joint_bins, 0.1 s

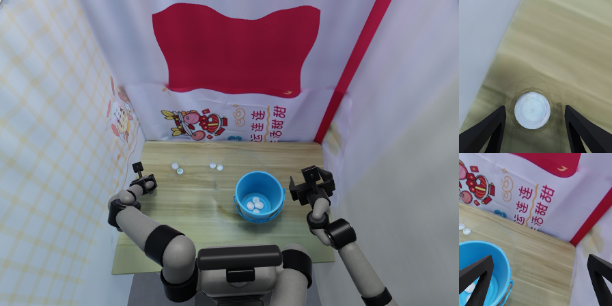R joints -153 120 -125 -142 78 40 11, 281 -246 429, 93 6 -35, 17 -94 29, 89. L joints -62 43 -101 -54 121 4 10, 488 421 23, 52 20 -83, 34 -94 -1, 56. Camera -106 23 1179, 54 -2 -84, -5 -100 -1

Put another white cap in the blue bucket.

128 128 128 128 128 128 128 253 129 127 129 130 128 128 127 159
